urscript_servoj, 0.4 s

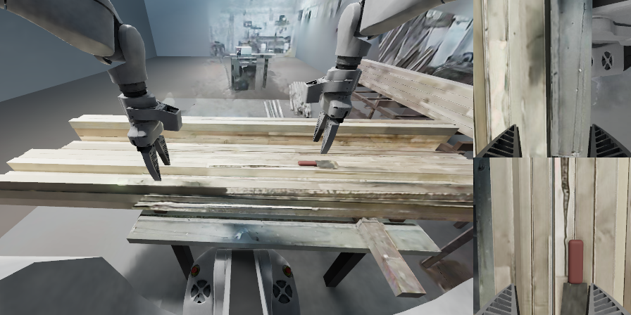R joints 51 -37 -143 -90 47 -31 70, 286 -266 1057, 0 -1 -100, 100 -4 0, 68. L joints -63 45 154 -115 -49 34 -57, 197 265 1016, 0 -1 -100, -100 4 0, 66. Base. Camera -230 25 1377, 81 0 -59, 0 -100 0
servoj([0.8915, -0.6467, -2.4934, -1.5664, 0.8219, -0.5410, 1.2188]) # right
rq_move(110) # right
servoj([-1.1001, 0.7934, 2.6808, -2.0090, -0.8633, 0.5865, -0.9948]) # left
rq_move(114) # left
set_base([0.000, 0.000, 0.0000])

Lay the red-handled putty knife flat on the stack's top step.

halt
